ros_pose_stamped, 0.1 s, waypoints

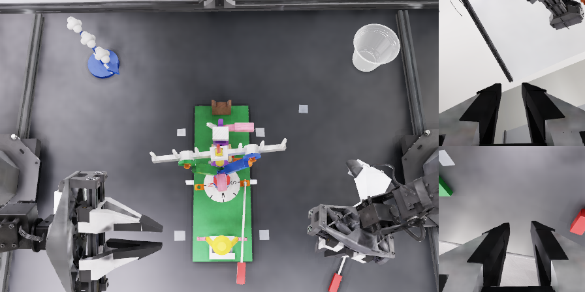R -139 -188 66, -27 43 -86, -34 -88 -34, 18. L -128 79 331, -2 -100 -5, 90 -4 44, 18. Camera -156 -7 800, 29 1 -96, -1 -100 -1
right_pose: {position: {x: -0.1395, y: -0.1876, z: 0.0662}, orientation: {x: -0.954, y: 0.141, z: 0.173, w: 0.201}}
right_gripper: {position: 0.0177}
left_pose: {position: {x: -0.1283, y: 0.0786, z: 0.3308}, orientation: {x: 0.619, y: 0.377, z: -0.372, w: 0.580}}
left_gripper: {position: 0.0177}

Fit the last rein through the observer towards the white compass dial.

right_pose: {position: {x: -0.1216, y: -0.2274, z: 0.0592}, orientation: {x: -0.967, y: 0.185, z: 0.149, w: 0.094}}
right_gripper: {position: 0.0185}
left_pose: {position: {x: -0.1287, y: 0.0787, z: 0.3308}, orientation: {x: 0.619, y: 0.379, z: -0.371, w: 0.579}}
left_gripper: {position: 0.0181}
